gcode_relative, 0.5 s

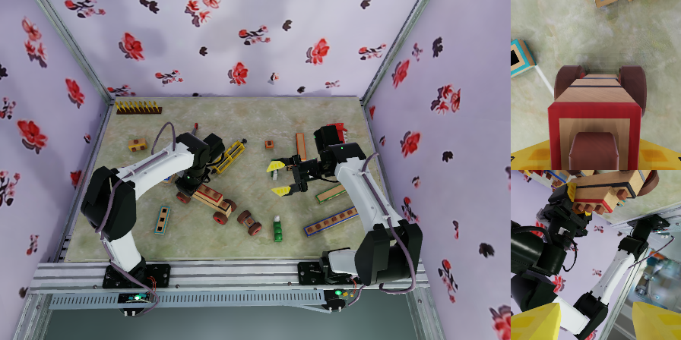R 220 -115 236, -6 92 -38, -86 -24 -44, 48. L 270 147 87, 4 26 -96, 86 -50 -10, 31. Camera -121 -44 912, 48 -3 -88, -2 -100 2

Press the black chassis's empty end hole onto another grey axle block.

T2 G91 G1 X0.8 Y-0.7 Z-3.1 A-2.1 B-4.3 C-0.1 S0.0
